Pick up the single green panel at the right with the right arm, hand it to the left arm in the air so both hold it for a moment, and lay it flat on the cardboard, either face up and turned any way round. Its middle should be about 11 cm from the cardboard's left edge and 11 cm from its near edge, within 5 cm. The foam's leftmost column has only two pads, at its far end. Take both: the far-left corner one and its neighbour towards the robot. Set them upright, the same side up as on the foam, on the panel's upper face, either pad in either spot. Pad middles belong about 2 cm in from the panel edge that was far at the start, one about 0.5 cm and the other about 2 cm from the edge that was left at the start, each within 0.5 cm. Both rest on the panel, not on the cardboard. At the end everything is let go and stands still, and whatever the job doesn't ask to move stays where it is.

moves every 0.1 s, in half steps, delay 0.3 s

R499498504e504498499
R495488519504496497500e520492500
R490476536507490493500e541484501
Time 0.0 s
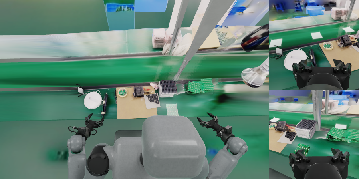C566 R629785325467557575593505536090e594763201 L433785325520559578597497477089e433739181

R481468554508484490500e563474503
R467462569510482488500e582464506
R453460577510478488500e595452512
R433460579510474490500e607442520
R418466579509474492500e615430529
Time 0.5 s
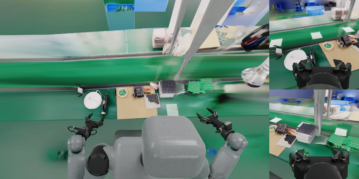C566 R627779335466554577591499542090e602759202 L433785325520559578597497477089e433739181

R401478572503474495500e619416540
R387494562499474496500e619404554
R382512547494476499500e613396565
R381534529488478500500e605390579
R386558512482482499500e593384591
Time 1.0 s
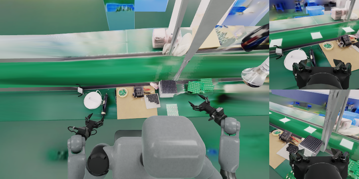C566 R609769356455549574582490556090e628743209 L433785325520559578597497477089e433739181

R397580492475488498500e579382602
R416598474471494495500e564384611
R439612456466498492500e547388618
R463620439463500486500e531394620
R490622429464502480500e515404619
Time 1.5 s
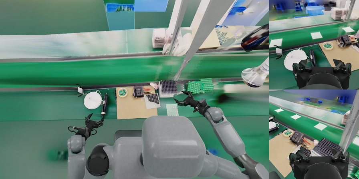C566 R584780363447556563576500565090e650717229 L433785325520559578597497477089e433739181

R511616423468504477500e504414615
R528608418469506475500e493426609
R545592421471506473500e486436596
R549568434477506476500e482448582
R546556439482504477500e482460568
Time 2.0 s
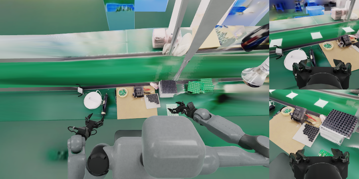C566 R581809348459579546581507558090e656694256 L433785325520559578597497477089e433739181

R538540451487502482500e484472549
R521522470492500489500e489484530
R509510484e496492513
R501502494
R499502496
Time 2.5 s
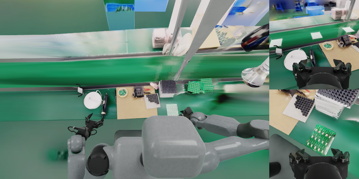C566 R592823335478591535585500553090e653683273 L433785325520559578597497477089e433739181

hold
hold
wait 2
R496504501498508500474
R496510503498516500474
R491516506498524500482
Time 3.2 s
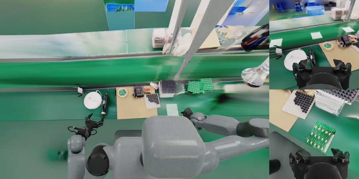C566 R593824334479592533585500553090e652683275 L433785325520559578597497477089e433739181

R490522504498530500495
R487528504496536501500
R486534502496540499500
R485530505496534499500
R486528500496530499500
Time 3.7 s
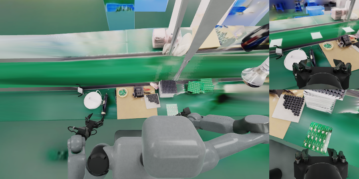C566 R593827335487592536594501533065e650686281 L433785325520559578597497477089e433739181

R492520503498522500500
R490516502498512500500
R498518502500506500500
R496520503
R502514500
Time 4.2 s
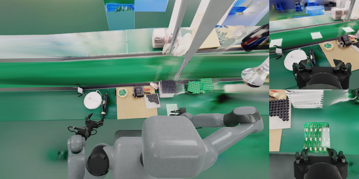C566 R591833335497593536600501505065e645692293 L433785325520559578597497477089e433739181

R500504502
hold
hold
hold
hold
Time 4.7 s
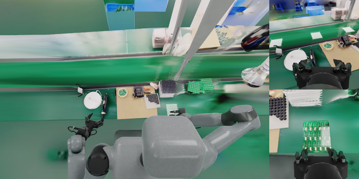C566 R591836335498593536600501503065e643694295 L433785325520559578597497477089e433739181

R500500502500500500479
R500500500500500500479
R500500500500500500485
R500502500500500500490
R500502500500500500490
R500500498500500500490
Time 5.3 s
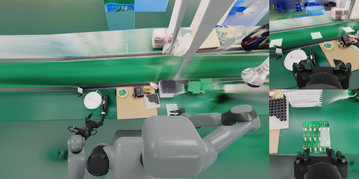C566 R591836336498593536600501503054e644693295 L433785325520559578597497477089e433739181

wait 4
R495480497500496500490 L518510509498504500475
R491458495500494500490 L538518518496510501475
R473442497500486500490 L564528529492518503482e427508545
R459436499500478500490 L577538535489522504495e406512565
R441454500502470500490 L590542537489526504500
R432474504502466502490 L588542539489526506500
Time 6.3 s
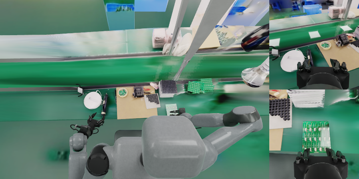C566 R589831335497593536600501508055e644691294 L438788328523561576596497473067e428740185

R424488497500460500490 L586542538489528506500e335446649
R423488499500460500490 L579544531487530508500e359444667
R421488500500460500490 L572542530488530510500
R421488502502462500490 L568538531490530512500
R422490506502462500490 L562534530490530510500e452464667
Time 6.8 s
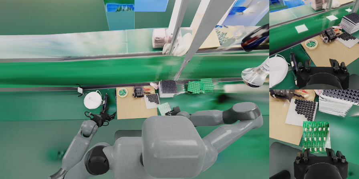C566 R573824335487593533593501536054e641686298 L460798338536569563588498452065e397736213

R422492506500460500490 L555534527490532512500e470458662
R421494514500460500490 L548532530492534514500
R420494518502462500490 L546528531492534514500
R417494525502460500490 L539528528492536514500
R415496527500460498490 L539524526494538513500
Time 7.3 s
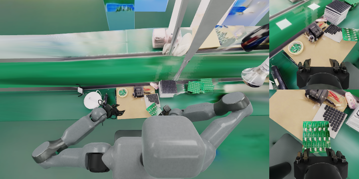C566 R553822336475593526576501565054e630684311 L478806345545577545572499430065e383728253

R415496537502462498490 L530522523495538515500
R412496540504462499490 L528520519497540515500
R417498537502462500490 L522518521497542515500
R423500536502464500490 L519516517497542515500
R441498533502474500490 L515512518500544514500e543466582
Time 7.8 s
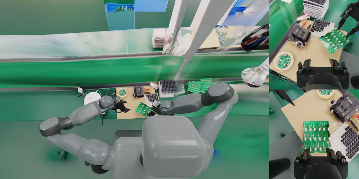C566 R532821342468593517549501587054e614681323 L490812350548585523544500410065e387720284

R457500522502482500490 L512510512500546514500e544458580
R480500512502490500490 L504508510501548516500
R493500505 L504506510502546514500
Re488490502 L499504506502536510500
Re488490502 L496502503501528508500
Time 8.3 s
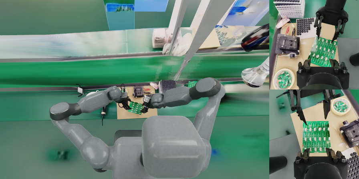C566 R516821349465593509527501596054e600680330 L496815352542591503503502400065e397714304

R503498504 L496502503501514504500
hold
hold
hold
hold
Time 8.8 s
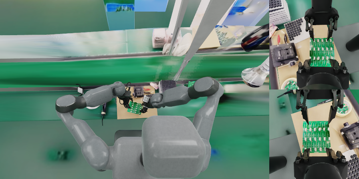C566 R515821349464593509526500597054e598679331 L497816353535593495478503403065e404710313

hold
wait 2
L508512499
L515524495500500502500
L513528494
L507524495
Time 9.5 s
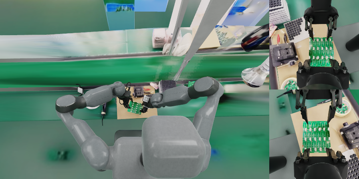C566 R515821349465593509526500597054e598679331 L497816353535593494478503403065e404710313

L502520500
L502518500
L500512500
L500506500
hold
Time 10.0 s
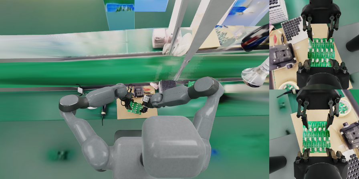C566 R515821349465593509526500597054e598679331 L499822352535594494478502403065e407713314

hold
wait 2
L500500500498500500478
L500500500498500500478
L498500500500500500485
L498500500500500500489
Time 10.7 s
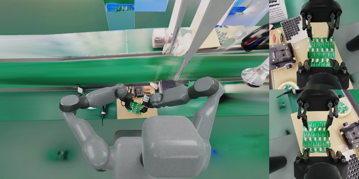C566 R515821350465593509526500597054e598679331 L499823352535594494478502403062e407713314

L500500500500500500489
L500500500500500500489
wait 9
R500500500500500500514
R500500500500500500511
R500500500500500500508
hold
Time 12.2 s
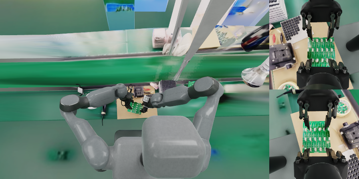C566 R515821350465593509526500597055e598679331 L499823352534594494478502403055e407713315

hold
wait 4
R508482497 L489510504500498500490
R513466496 L479522506500496500490
R542464495 L463530509500482502490
R568472494 L455532512500472502490
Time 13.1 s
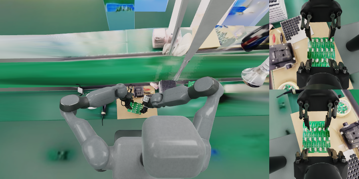C566 R515820349465593509526500597064e599678330 L499823352535594494478502403055e407714314

R594476492500502498526 L449532513500466500490
R606474490500502498526 L448530515500464500490
R612474490500504500518 L459532509498472500490
R612474490500504500505 L475532506500484500490
R612474489 L489528504500492500490
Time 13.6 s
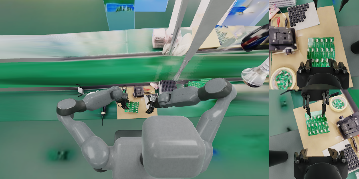C566 R529813347465593508525501597078e610670323 L489830355535594502498502400055e403717309

R610472491 L494524503
R604474492 L501512504
R598476493 L502502502e504488511
R574480493 Le504484511
R556484496
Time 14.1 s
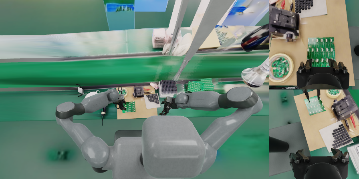C566 R556807343465593508525501597089e627662306 L483837356534594505509502400055e401720305

R528492499 L502500500500500500514
R511498502 L502500502500500500510
L502500502500500500507
hold
hold
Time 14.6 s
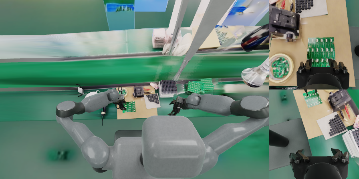C566 R570803342465593509526501596089e635658294 L483838356534594505509502400059e401719307

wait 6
L496486499
L494472499
L516460507502490502460
L539456515503478504460
L574460526505468503466
L589472531507462503484
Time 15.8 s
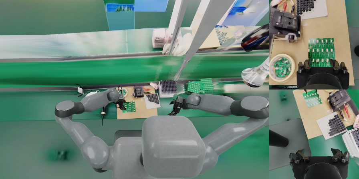C566 R570803342465593509526501596089e635658294 L483834357533594506511502401058e402716308

L585488534505462507494
L582498538506460511500e610452584
L586502540506458511500e613484567
L591500543508458509500
L587504542507458505500
